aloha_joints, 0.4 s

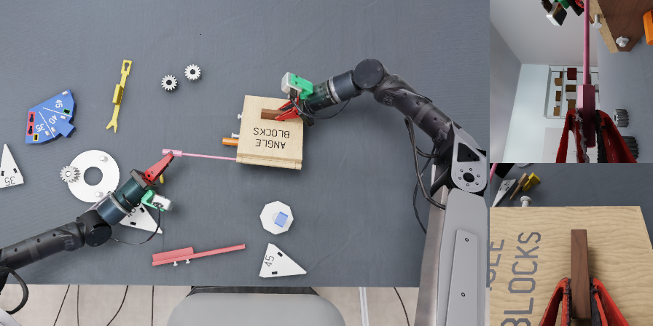R joints 21 156 -120 46 -60 -56, 499 -84 88, -19 80 -57, 88 -12 -46, 12. L joints 12 120 -68 15 -35 118, 395 189 114, 67 -74 1, 0 -1 -100, 13. Camera 279 0 995, 11 1 -99, -2 -100 -1
[0.204, 2.100, -1.187, 0.265, -0.607, 2.059, 0.13, 0.360, 2.721, -2.094, 0.810, -1.046, -0.985, 0.12]

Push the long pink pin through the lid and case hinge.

[0.204, 2.117, -1.172, 0.218, -0.595, 2.112, 0.00, 0.360, 2.721, -2.094, 0.806, -1.046, -0.985, 0.23]
